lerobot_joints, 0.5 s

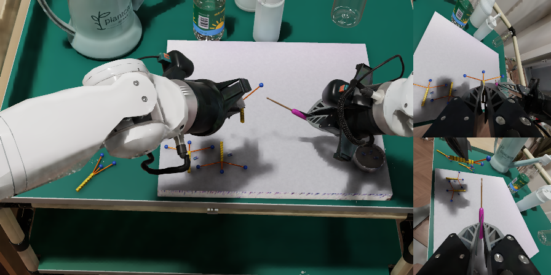R joints -22 -46 9 -69 28 12 40, 596 -135 102, 42 53 -73, 91 -24 35, 8. L joints 14 -55 3 -85 -145 9 28, 569 -19 147, 52 -56 -65, 4 -74 67, 4. Camera 26 14 870, 56 1 -83, 4 -100 1
{"right_j1.pos": -21.8, "right_j2.pos": -46.1, "right_j3.pos": 9.4, "right_j4.pos": -68.5, "right_j5.pos": 27.6, "right_j6.pos": 11.6, "right_j7.pos": 40.1, "right_grip.pos": 10, "left_j1.pos": 13.5, "left_j2.pos": -55.3, "left_j3.pos": 2.9, "left_j4.pos": -85.0, "left_j5.pos": -145.4, "left_j6.pos": 8.7, "left_j7.pos": 27.7, "left_grip.pos": 5}

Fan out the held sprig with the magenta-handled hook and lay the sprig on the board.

{"right_j1.pos": -14.5, "right_j2.pos": -43.7, "right_j3.pos": 1.8, "right_j4.pos": -71.3, "right_j5.pos": 19.1, "right_j6.pos": 19.8, "right_j7.pos": 53.6, "right_grip.pos": 0, "left_j1.pos": 10.6, "left_j2.pos": -65.2, "left_j3.pos": 7.5, "left_j4.pos": -81.8, "left_j5.pos": -142.4, "left_j6.pos": 6.3, "left_j7.pos": 41.5, "left_grip.pos": 0}
